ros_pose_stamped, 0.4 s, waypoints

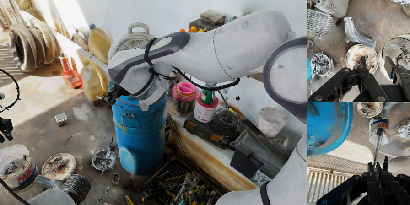R 524 161 596, 23 67 -70, -96 27 -6, 7. L 493 616 393, -20 -24 -95, -1 97 -25, 36. Camera -110 5 1150, 74 -4 -67, -3 -100 2
right_pose: {position: {x: 0.5242, y: 0.1608, z: 0.5962}, orientation: {x: -0.568, y: 0.727, z: 0.212, w: 0.322}}
right_gripper: {position: 0.0066}
left_pose: {position: {x: 0.4929, y: 0.6165, z: 0.3932}, orientation: {x: -0.006, y: -0.987, z: 0.125, w: 0.102}}
left_gripper: {position: 0.0363}

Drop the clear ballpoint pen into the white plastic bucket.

right_pose: {position: {x: 0.5231, y: 0.2163, z: 0.5989}, orientation: {x: -0.609, y: 0.642, z: 0.280, w: 0.372}}
right_gripper: {position: 0.0000}
left_pose: {position: {x: 0.4939, y: 0.5572, z: 0.4416}, orientation: {x: -0.018, y: -0.966, z: 0.256, w: 0.044}}
left_gripper: {position: 0.0359}
